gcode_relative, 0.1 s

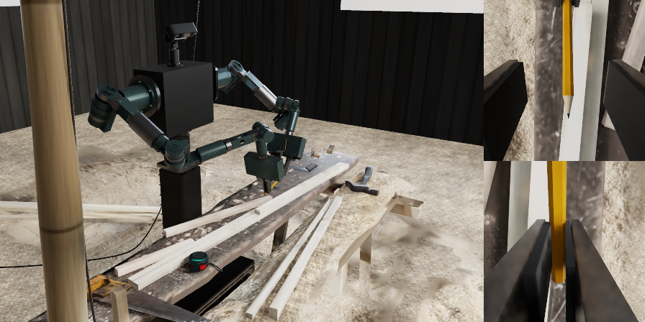R 453 11 118, 0 26 -97, 100 0 0, 6. L 455 99 167, 1 -46 -89, -100 0 0, 41. Camera 1331 -1483 870, -52 78 -34, 83 56 0

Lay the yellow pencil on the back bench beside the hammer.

T1 G91 G1 X0.0 Y0.0 Z0.0 A0.0 B0.0 C0.0 S0.0
T2 G91 G1 X-3.5 Y-5.9 Z-14.3 A0.1 B0.2 C-0.1 S40.3
